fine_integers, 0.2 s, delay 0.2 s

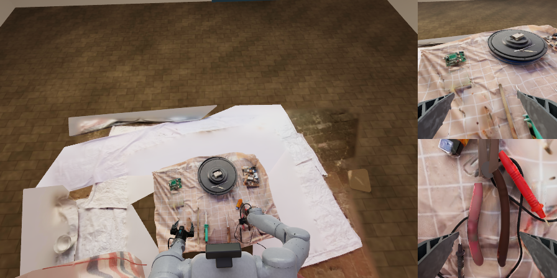R 242 -219 27, 0 9 -100, 4 -100 -9, 78. L 238 196 196, 78 -12 -62, -15 -99 0, 83. Camera 58 39 1578, 49 -1 -87, -4 -100 -1
24176,-21910,2743,-30553,-583,-1,7824,23759,19563,19598,27591,-2070,13412,8258

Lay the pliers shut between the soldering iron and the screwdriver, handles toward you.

24022,-21734,1678,-30553,-583,21,3691,23759,19563,19598,27591,-2070,13412,8260
